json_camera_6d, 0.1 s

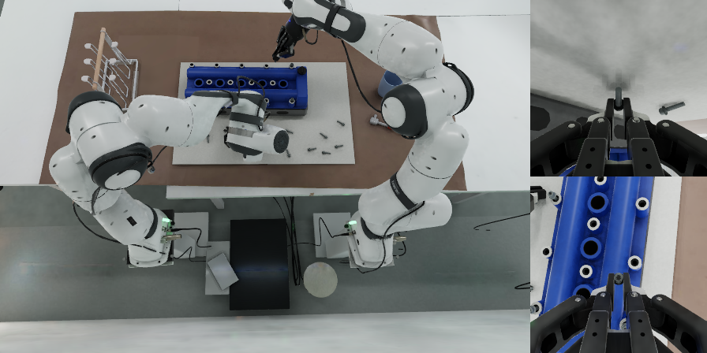R 41 -437 1157, -49 42 77, -13 -90 41, 12. L -142 -176 1218, -57 -21 80, -61 76 -23, 12. Camera 1149, 0 -29 -96
{"right": {"position": [0.041, -0.437, 1.157], "rotation": [-0.865, -0.104, -0.490, -0.125, -0.902, 0.413], "gripper": 0.012}, "left": {"position": [-0.142, -0.176, 1.218], "rotation": [0.552, 0.619, 0.558, -0.613, 0.756, -0.231], "gripper": 0.012}}

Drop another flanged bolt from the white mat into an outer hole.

{"right": {"position": [0.021, -0.448, 1.162], "rotation": [-0.786, -0.061, -0.615, -0.202, -0.915, 0.349], "gripper": 0.000}, "left": {"position": [-0.142, -0.176, 1.218], "rotation": [0.552, 0.619, 0.558, -0.613, 0.755, -0.232], "gripper": 0.000}}
